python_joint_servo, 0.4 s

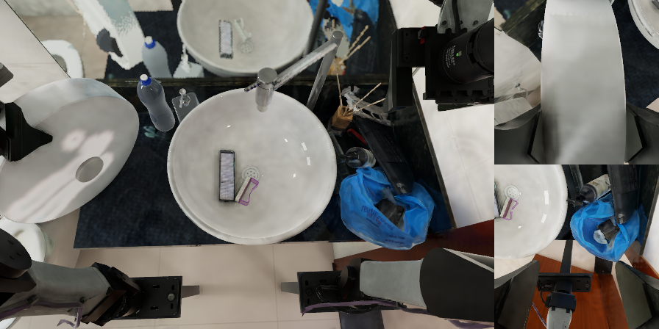R joints -12 87 110 -89 -5 -11, 272 -278 428, 41 1 -91, 1 -100 0, 84. L joints 45 95 84 -70 49 80, 304 380 319, 61 -46 -64, -62 -78 -3, 64. Camera 20 0 811, 37 -3 -93, -3 -100 2
right.servo_j([-0.204, 1.523, 1.927, -1.557, -0.088, -0.196])
right.gripper.move(0.084)
left.servo_j([0.778, 1.650, 1.473, -1.223, 0.858, 1.388])
left.gripper.move(0.064)

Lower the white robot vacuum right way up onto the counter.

right.gripper.move(0.085)
left.servo_j([0.785, 1.740, 1.594, -1.269, 0.877, 1.335])
left.gripper.move(0.024)
